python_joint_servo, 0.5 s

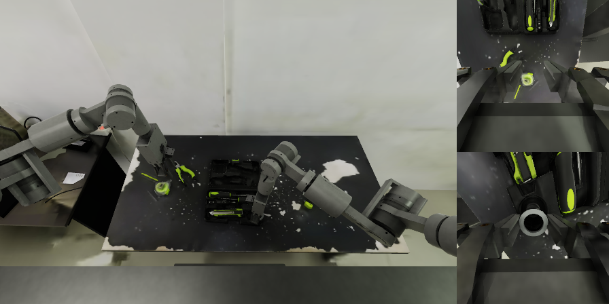R joints 129 -95 -120 -64 22 94 -19, 426 -112 58, 0 1 -100, 92 -39 -1, 45. L joints 41 73 -41 -92 -55 96 22, 529 219 229, -1 -14 -99, -100 7 0, 36. Torso joints 77. Base. Camera 107 0 919, 59 0 -81, 0 -100 0
right.servo_j([2.259, -1.653, -2.088, -1.120, 0.376, 1.648, -0.334])
right.gripper.move(0.045)
left.servo_j([0.717, 1.274, -0.711, -1.601, -0.953, 1.675, 0.391])
left.gripper.move(0.036)
torso.move(0.077)
base.move(0.000, 0.000, 0.000)

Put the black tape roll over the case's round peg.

right.servo_j([2.270, -1.667, -2.090, -1.092, 0.372, 1.635, -0.334])
right.gripper.move(0.000)
left.gripper.move(0.037)
